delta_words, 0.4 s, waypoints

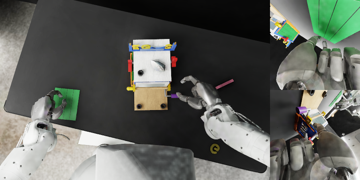R 192 904 143, -68 69 25, -37 -3 -93, 41, tips -49 -71 199, -47 -121 200, -24 -78 96, -5 -82 91, 16 -87 80. L -318 975 114, 42 81 41, -71 1 70, 11, tips -41 84 193, -41 103 193, -25 77 99, -5 79 94, 14 83 85. Camera 1012, 0 99 15, 100 0 0

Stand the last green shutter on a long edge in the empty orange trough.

R right 0 open 2t500500500i500501500r500500500 L down 6 tipaway 0 close 1
